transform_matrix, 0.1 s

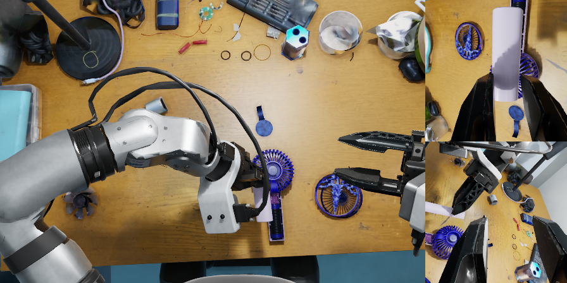R 200 -137 233, 23 93 -30, 84 -3 55, 39. L 176 -35 107, -27 -52 -81, -6 85 -53, 23. Camera 165 -4 714, 12 5 -99, -4 -100 -6
right matrix: -0.498 0.836 0.230 0.200 0.378 -0.030 0.925 -0.137 0.781 0.548 -0.301 0.233; gripper: 0.039
left matrix: -0.961 -0.055 -0.272 0.176 0.098 0.848 -0.521 -0.035 0.259 -0.527 -0.809 0.107; gripper: 0.023

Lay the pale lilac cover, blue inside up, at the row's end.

right matrix: -0.644 0.745 0.174 0.199 0.324 0.060 0.944 -0.121 0.693 0.664 -0.280 0.226; gripper: 0.038
left matrix: -0.967 -0.019 -0.255 0.183 0.162 0.726 -0.668 -0.027 0.198 -0.687 -0.699 0.128; gripper: 0.016
